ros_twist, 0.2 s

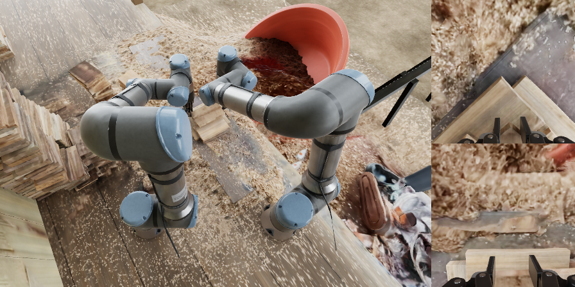R 543 -28 71, -2 2 -100, -83 -56 0, 41. L 491 128 71, -1 -5 -100, 98 -19 0, 26. Camera -181 16 984, 48 -2 -88, 1 -100 2

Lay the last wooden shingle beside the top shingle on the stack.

right_twist: {linear: {x: 0.027, y: 0.028, z: -0.003}, angular: {x: 0.01, y: 0.00, z: -0.01}}
right_gripper: {position: 0.041}
left_twist: {linear: {x: 0.029, y: 0.027, z: -0.003}, angular: {x: 0.00, y: 0.00, z: 0.00}}
left_gripper: {position: 0.000}
